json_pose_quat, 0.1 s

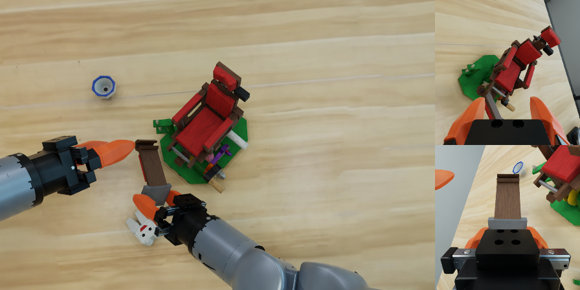R 252 99 133, 58 65 -49, 17 -69 -71, 52. L 308 134 240, 45 -65 -61, -25 -75 61, 50. Camera 138 1 756, 30 -2 -95, -8 -100 0
{"right": {"position": [0.252, 0.099, 0.133], "rotation": [0.393, -0.863, 0.043, -0.315], "gripper": 0.052}, "left": {"position": [0.308, 0.134, 0.240], "rotation": [0.349, 0.898, -0.036, 0.267], "gripper": 0.050}}

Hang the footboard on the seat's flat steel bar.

{"right": {"position": [0.248, 0.093, 0.144], "rotation": [0.409, -0.855, 0.061, -0.312], "gripper": 0.038}, "left": {"position": [0.306, 0.128, 0.239], "rotation": [0.365, 0.896, -0.021, 0.253]}}
